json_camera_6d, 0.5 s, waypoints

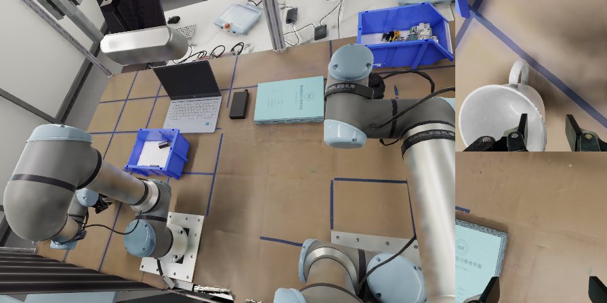R 334 -108 737, 31 21 93, 15 95 -27, 88. L -580 235 1141, 23 24 94, 52 79 -33, 42. Camera 927, -34 -41 -84
{"right": {"position": [0.334, -0.108, 0.737], "rotation": [0.938, -0.219, -0.269, 0.146, 0.953, -0.267], "gripper": 0.088}, "left": {"position": [-0.580, 0.235, 1.141], "rotation": [0.822, -0.567, -0.051, 0.522, 0.787, -0.330], "gripper": 0.042}}

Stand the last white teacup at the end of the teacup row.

{"right": {"position": [0.334, -0.108, 0.738], "rotation": [0.938, -0.219, -0.269, 0.146, 0.953, -0.267], "gripper": 0.088}, "left": {"position": [-0.580, 0.235, 1.141], "rotation": [0.823, -0.566, -0.052, 0.521, 0.787, -0.330], "gripper": 0.002}}
